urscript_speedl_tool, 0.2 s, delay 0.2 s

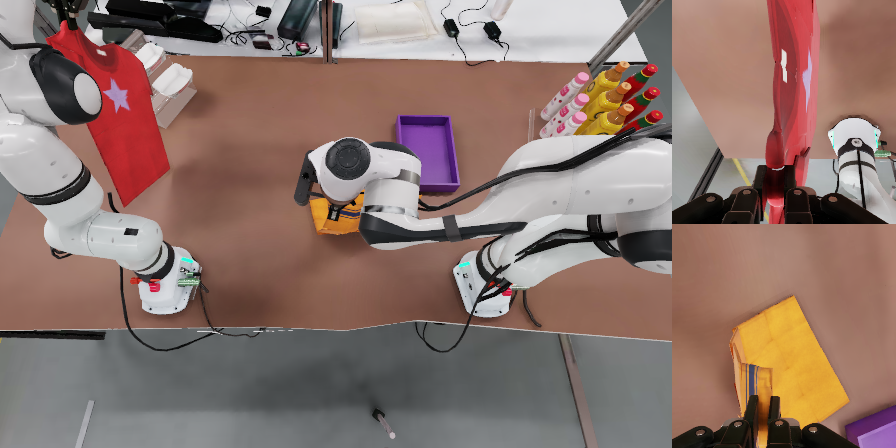R 13 764 361, -6 96 26, 23 -24 94, 11. L -625 533 711, -23 86 -45, 97 16 -19, 11. Camera 1088, 1 93 36, 100 -1 0

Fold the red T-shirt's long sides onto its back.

speedl(in_tool([0.009, -0.095, 0.046, -0.05, -0.05, -0.08]), a=5) # right
rq_move(255) # right
speedl(in_tool([0.000, 0.000, 0.000, 0.00, 0.00, 0.00]), a=5) # left
rq_move(254) # left
